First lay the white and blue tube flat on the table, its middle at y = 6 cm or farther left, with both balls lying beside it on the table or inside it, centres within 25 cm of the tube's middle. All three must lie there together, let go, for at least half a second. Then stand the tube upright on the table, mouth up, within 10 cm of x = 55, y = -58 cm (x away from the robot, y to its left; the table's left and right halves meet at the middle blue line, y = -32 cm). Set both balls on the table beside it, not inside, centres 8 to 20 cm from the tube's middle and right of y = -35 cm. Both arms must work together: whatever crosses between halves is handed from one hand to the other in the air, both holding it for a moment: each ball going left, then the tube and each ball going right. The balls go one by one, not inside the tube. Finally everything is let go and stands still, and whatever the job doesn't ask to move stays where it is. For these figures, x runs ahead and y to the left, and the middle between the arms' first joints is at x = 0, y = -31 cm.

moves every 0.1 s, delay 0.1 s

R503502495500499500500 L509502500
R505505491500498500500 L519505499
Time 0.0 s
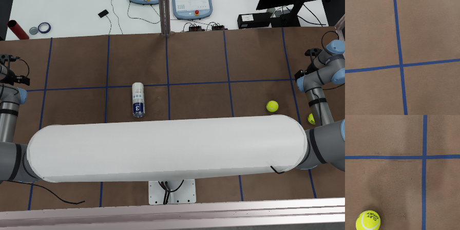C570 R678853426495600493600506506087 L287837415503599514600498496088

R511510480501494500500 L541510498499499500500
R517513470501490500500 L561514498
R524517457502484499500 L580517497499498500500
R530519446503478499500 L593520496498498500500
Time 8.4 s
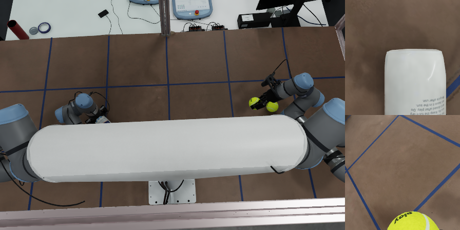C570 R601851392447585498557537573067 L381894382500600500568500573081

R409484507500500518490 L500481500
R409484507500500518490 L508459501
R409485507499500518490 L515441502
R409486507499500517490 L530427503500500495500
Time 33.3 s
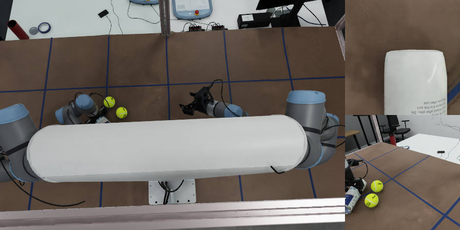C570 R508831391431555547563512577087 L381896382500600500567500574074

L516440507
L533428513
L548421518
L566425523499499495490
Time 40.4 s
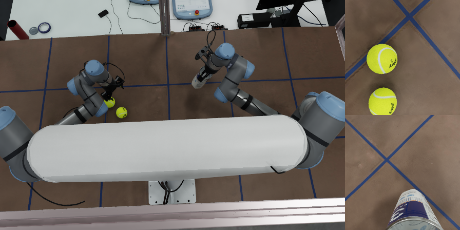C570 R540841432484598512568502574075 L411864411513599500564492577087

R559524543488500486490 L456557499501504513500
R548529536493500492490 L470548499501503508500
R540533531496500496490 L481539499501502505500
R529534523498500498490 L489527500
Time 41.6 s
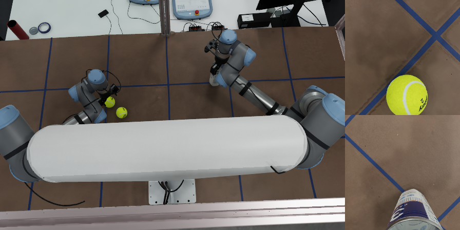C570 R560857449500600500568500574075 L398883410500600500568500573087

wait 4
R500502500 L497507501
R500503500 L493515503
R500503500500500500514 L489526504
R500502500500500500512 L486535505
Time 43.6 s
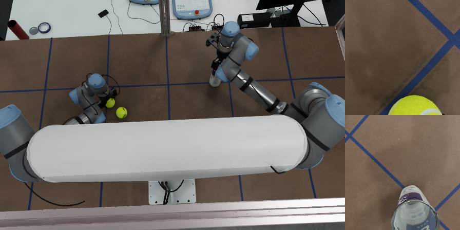C570 R560841448500600500568500573087 L393897411499600500568500573069

R499487501 L501500500500500499460
R499492500 L501500500500500499460
R499495500
R499496500
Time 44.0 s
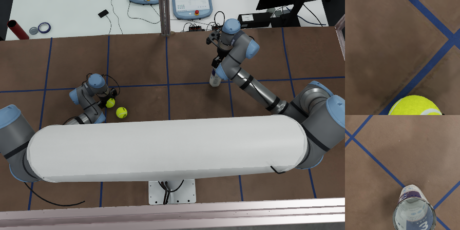C570 R560838448500600500568500573087 L394897411500600500568500573069

R499498500
L498501500
L498501500
L498501500
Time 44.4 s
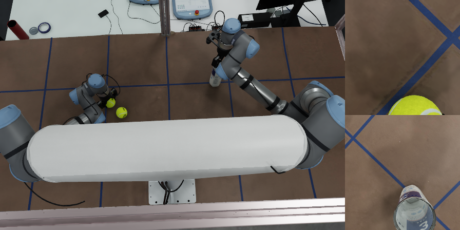C570 R560837448500600500568500574087 L394897411501600500568500573069

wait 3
R498496498 L500490500
R497490496 L501480500
R488485486 L510458498500500498490
R478480477 L520438496500500495490
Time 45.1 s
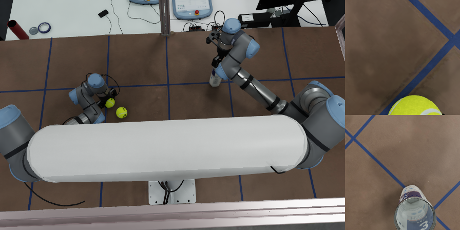C570 R560836448500600500568500574087 L393895411500600500568500573069

R465481463500500508500 L536424491500500488490
R454483452500500515500 L549415487500500481490
R447488445500500524500 L563414483500500474490
R445492442500500530500 L574416481500500468490
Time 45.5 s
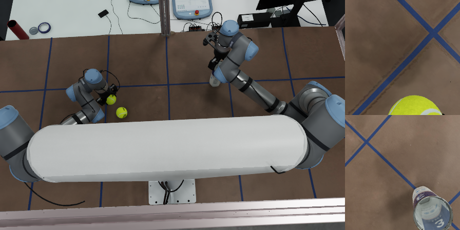C570 R553832441494600500568504573087 L401880410508600500567494574069

R445495442499500534500 L584421479500501463490
R447497443499500536500 L590426477500501460490
R449499445499500537500 L595432476500501458490
R451500446499499537500 L599437474500501457490
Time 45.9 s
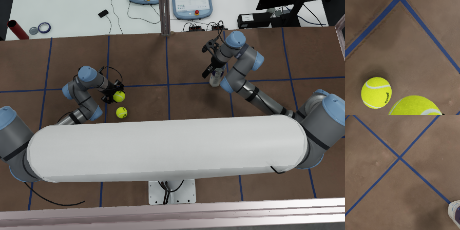C570 R539831427468595500565522573087 L420861406537593502562474574069

R452501447499499537500 L602445474500501457490
R453503448499499537500 L605450473499501458490
R452505447499499536500 L608458474499501460490
R451506447499500536500 L610465475499501463490
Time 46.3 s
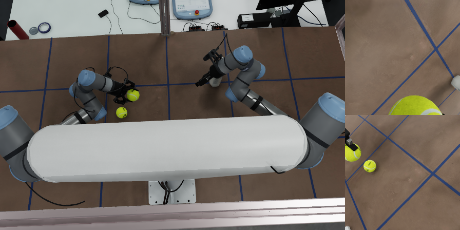C570 R526831413437578498552544573087 L448846402570572504547450573069

R452507450499500533500 L607475477499501468490
R453507453499500530500 L604484479499501474490
R458507460499500525500 L592493483500500482490
R463508467499500520500 L581501487500500489490
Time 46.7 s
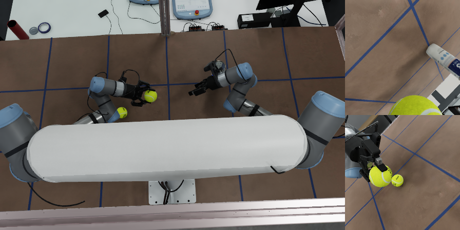C570 R514833401419558497538557573087 L473841398585552503534440572069

R470508476499500514500 L563505491500500494490
R476507483499500510500 L549508493500500497490
R483505490499500506500 L533506495
R490504494500500504500 L521504497
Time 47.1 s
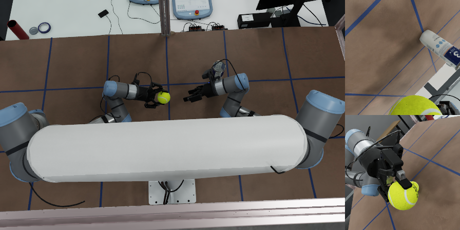C570 R508834395413548497532562572087 L487843397588548504531438572069

R494503497 L512502498
R497502499 L507501498
R499501500 L504500498
R499501500 L503500498
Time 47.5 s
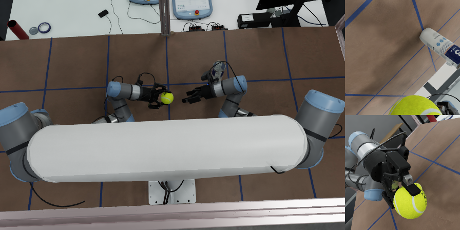C570 R507835395412547497530562572087 L490843397588548504530438572069

L502500498
L502500499
hold
hold
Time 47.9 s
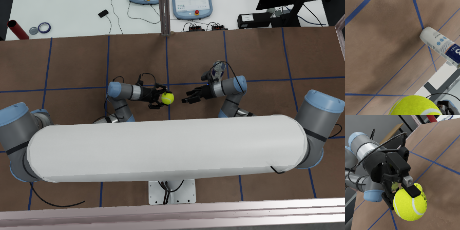C570 R506835395412547497530562572087 L490843396588547504530438572069

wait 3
R492503501
R483505502
R465511505
R450516508
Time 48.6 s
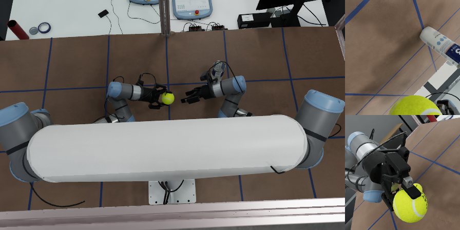C570 R505835395412547497530562572087 L490843396588547504530438572069

R444519508
R442521507
R451520505
R460517503
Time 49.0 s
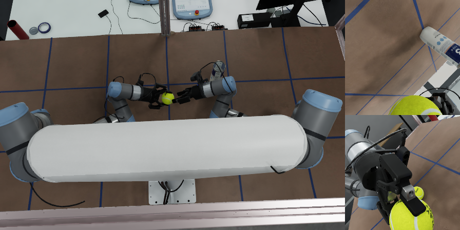C570 R491840396412547497530562572087 L490843396588547504530438572069

R473512501
R483508500
R492504500500500500460
R497501500500500500460
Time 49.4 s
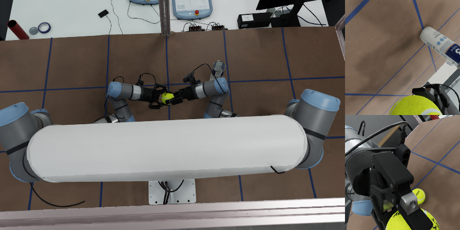C570 R484843396412547497530562572087 L490843396588547504530438572069

R500500500500500500460
hold
R502499500500500500460
R502499500500500500460
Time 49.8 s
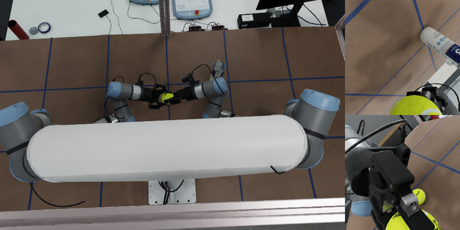C570 R484843396412547497530562572068 L490843396588547504530438572069

R502499500500500500460
R502499500500500500460
R502499500
R502499500
L500500500500500500519
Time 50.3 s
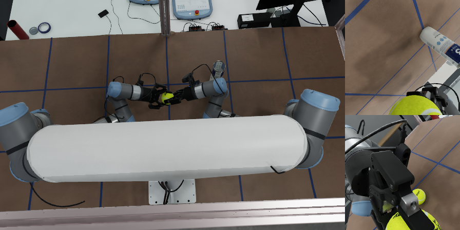C570 R484843396412547497530562572068 L490843396588547504530438572069

L499500500500500500519
L498499500500500500519
L498499500500500500519
R511500503 L490496500500500500518
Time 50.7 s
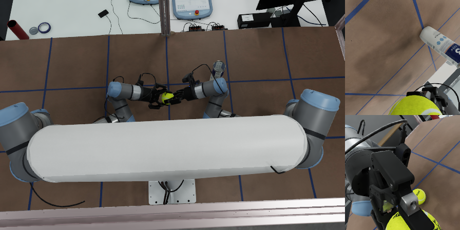C570 R484843396412547497530562572068 L490843396588547504530438572085

R520499505 L483491500
R539501518500500492490 L464487499500500501500
R556504531500500484490 L447484499500500503500
R562509545500500473490 L427489498500500512500
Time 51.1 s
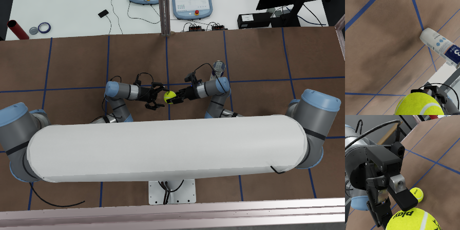C570 R490844399413550497532561572068 L484841396588548504531438572087

R563512554500500464490 L413496498500500521500
R558517558499500458490 L406508497500500530500
R553519559499500454490 L404517496500500536500
R547523559499500453490 L408527495500500540500
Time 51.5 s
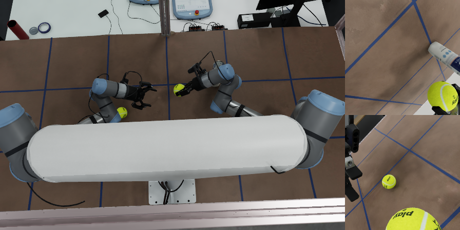C570 R502847411429571498547550573068 L467841395580560504539443572087

R543526557499500452490 L412533495499501542500
R540534558499500451490 L417541495499501543500
R539541558499500450490 L420546494499501544500
R536553556499499456490 L423554494499501544500
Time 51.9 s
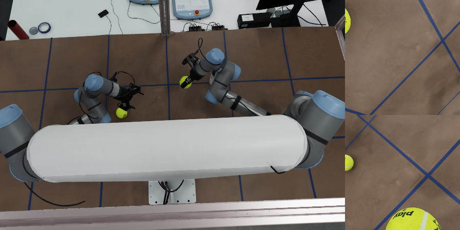C570 R512854426462593499563527573068 L446849394555584503556461573087

R534564554499499461490 L425560494500501544500
R527569545499499473490 L433565493500501540500
R520573537499499483490 L440567493500501536500
R514571527500499490490 L453562494500501528500
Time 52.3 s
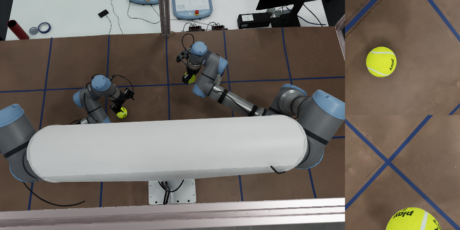C570 R520871441496600500568503573068 L426865392518598501566487574087

R509568520500500495490 L465558495500501521500
R505560513 L476548497499500513500
R503553509 L486539498500500508500
R501542505 L492526498500500504500
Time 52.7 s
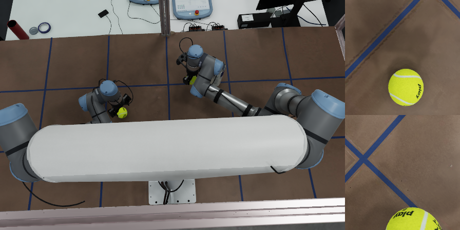C570 R522885445500600500568500573068 L418877391502600500568498574087

R500533503 L497516499
R499522501 L499509499
R498514500 L500505499
R498508500 L500503499
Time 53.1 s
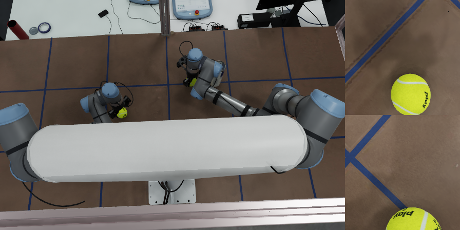C570 R523894446501600500568500573068 L417882391500600500568500574087

R498504500 L500502499
R498502500
R498501500
hold
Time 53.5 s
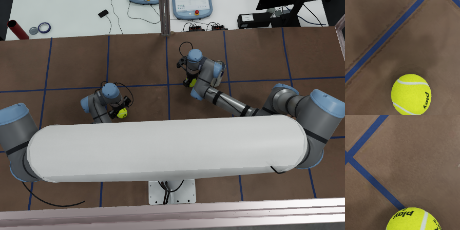C570 R523895446500600500568500573068 L417883391500600500568500573087

hold
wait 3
R500501500 L497508503
R501502500 L495516505
R501502500500500500520 L492526508
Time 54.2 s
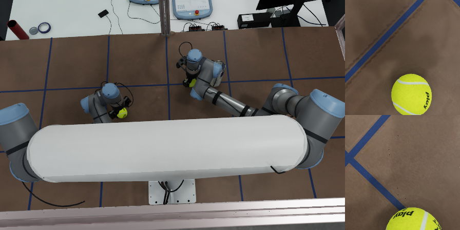C570 R522895446500600500568500573068 L417883391500600500568500573087

R501501500500500500520 L490533510
R500500500500500500520 L491535509
R500499500500500500520 L492535508
R500491500500500500519 L495530505
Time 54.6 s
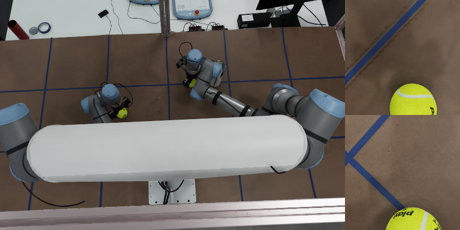C570 R522895446500600500568500573076 L415890393500600500568500573087

R500484500 L498525503
R500466500 L499517502
R501452500 L500511501
R502444501 L501505501500500500460
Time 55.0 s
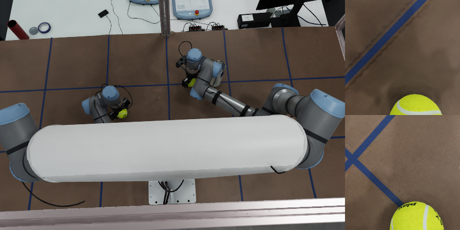C570 R522891446500600500568500573087 L413897394500600500568500573087

R503440500 L501501501500500500460
R503446500 L501500500500500500460
R503453500
R502467500 L501499500500500500460
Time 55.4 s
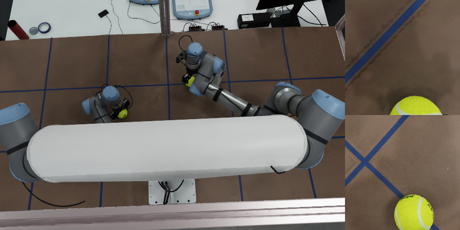C570 R522878446500600500568500573087 L414897394500600500568500573072

R502479501 L501499500500500500460
R501488501 L500499500500500500460
R501493501 L500499500500500500460
R500495501
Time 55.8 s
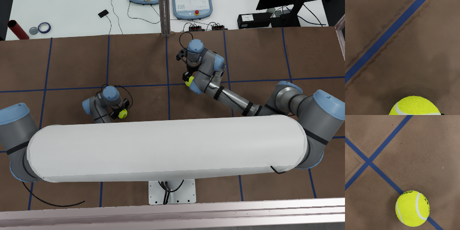C570 R522872446501600500568500573087 L414897394500600500568500573068

R500496501
R500497501
hold
hold
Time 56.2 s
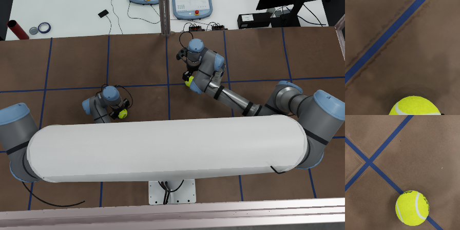C570 R522872446500600500568500573087 L414897394500600500568500573068

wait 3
R500494499 L501491500
R500487499 L501481500
R499471493500500502500 L507459500500500496490
R497457487500500504500 L513440500500500492490
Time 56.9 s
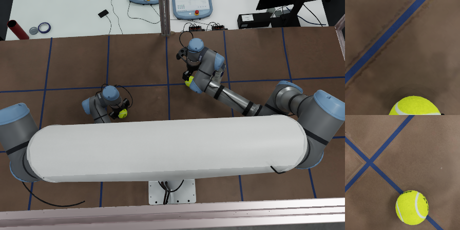C570 R522869446500600500568500573087 L414894394500600500568500573068

R494446474500500514500 L527423500500500483490
R493441463500500522500 L538412500500500476490
R491443454500500529500 L552409500500500468490
R489446448500500534500 L562409499500500462490
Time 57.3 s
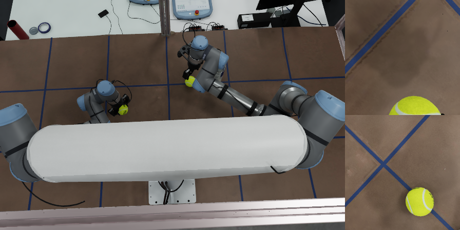C570 R521858441491600500568507573087 L419879394512599501567492573068

R488453445500500537500 L571415499500500457490
R487458443499500538500 L577421498500500455490
R487464442499499539500 L584429497500501454490
R487467440499499539500 L588436497499501454490
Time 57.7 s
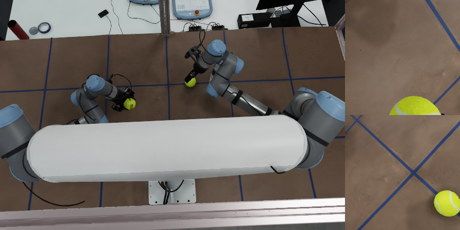C570 R518847429461592499563527573087 L436858395545590502560468573068

R486471438499499540500 L595445497499501455490
R484474435499499540500 L600452497499501456490
R483477434499499538500 L600466497499501462490
R482481435499500535500 L599477497499501467490
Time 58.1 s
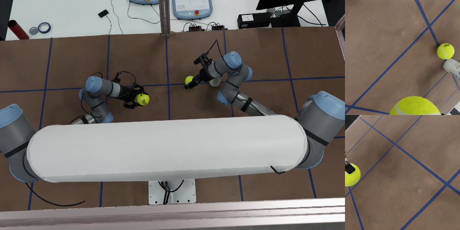C570 R514839415433575498550547573087 L459845396574567503544447572068

R482486441499500529500 L588490497499500477490
R481490448499500524500 L578500497499500486490
R483496461499500518500 L561506498500500492490
R484500472499500513500 L547510498500500496490
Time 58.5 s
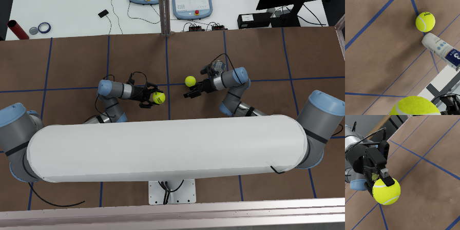C570 R509834399415553497535560573087 L482841396587548503532438572068

R488502482499500508500 L531508499
R493503490499500504500 L519506499
R496503494 L511504499
R498503497 L506503500
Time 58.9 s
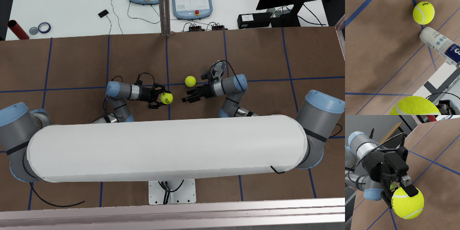C570 R507834395412548496531562572087 L489843396588547503531438572068

R499503498 L504502500
R500503499 L502501500
R500503499
R501502500
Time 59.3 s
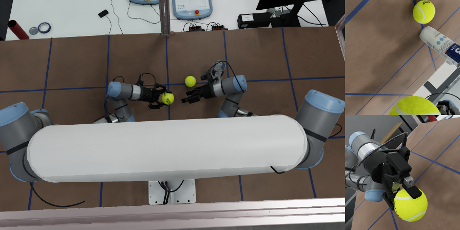C570 R506834394412547496530562572087 L490843396588547503530438572068

hold
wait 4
R492502501
R483505503
R465511505
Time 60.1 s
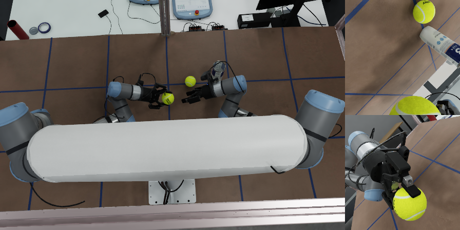C570 R506835395412548496531563572087 L490843396588547503530438572068

R449516507
R443519507
R441521506
R450519504
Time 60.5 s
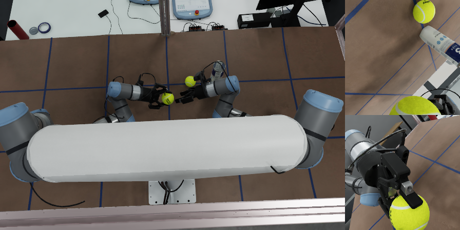C570 R496838396412548496531563572087 L490843396588547503530438572068

R459517502
R472512501
R482507500
R490503500500500501460
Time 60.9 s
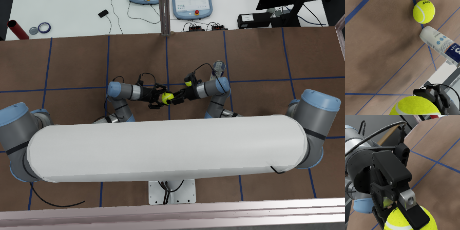C570 R486843396412548496531563572087 L490843396588547503530438572068

R496501499500500501460
R498500499500500501460
hold
R499499499500500500460
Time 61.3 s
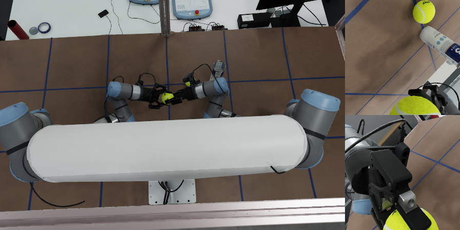C570 R485843396412547496530563572071 L490843396588547503530438572068

R499500500500500500460
R499500500500500500460
R499500500500500500460 L500499499500500500520
L500499499500500500520
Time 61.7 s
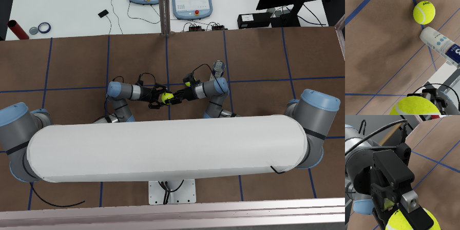C570 R485843396412547496530563572067 L490843396588547504530438572068

L499499499500500500520
L499498499500500500520
R509500501 L493495499500500500519
R518500502 L487493500
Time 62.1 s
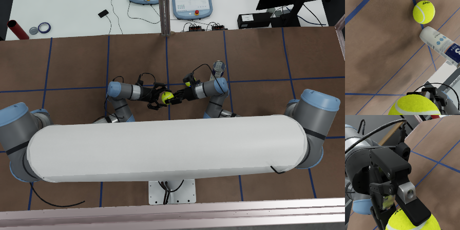C570 R485843396412547496530563572067 L490843396588547503530438572087

R540502507500500492490 L472486500
R560502513501500484490 L460479500
R570506519501500473490 L444471500
R575509523501500464490 L433465500
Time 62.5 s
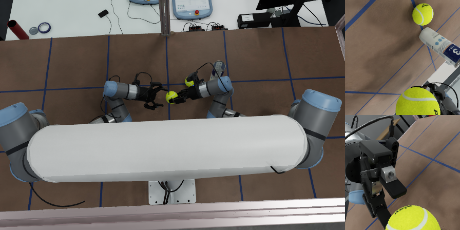C570 R495844398416554496535560572067 L483839396588547504530438572087

R573514525500500458490 L426461500
R570517526500500455490 L423459500
R566522526499500453490 L426461500
R562527526499500453490 L431463500
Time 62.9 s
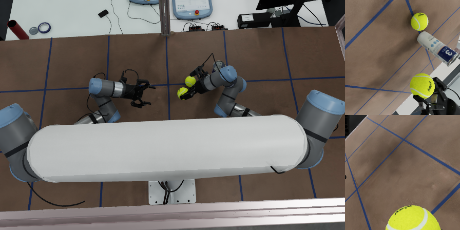C570 R509848405436577498552545573067 L467831395588547504530438572087

R559535525499500452490 L440468500
R556541526499500452490 L449473500
R552553524500499456490 L460479500
R548563523500499461490 L469484500
